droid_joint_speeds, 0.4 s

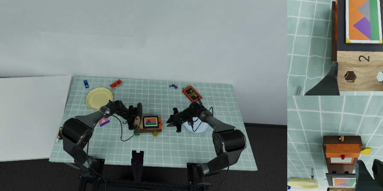R joints 14 93 -49 39 52 69, 247 -125 96, -5 49 -87, -99 -11 0, 16. L joints -27 94 -51 -40 41 83, 250 62 96, 4 -50 -87, -99 -10 1, 79. Camera -141 30 1025, 53 1 -85, 6 -100 3

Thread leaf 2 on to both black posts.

[0.00, 0.00, 0.00, 0.00, 0.00, 0.00, 0.84, 0.00, 0.06, 0.00, -0.04, -0.08, 0.04, 0.32]
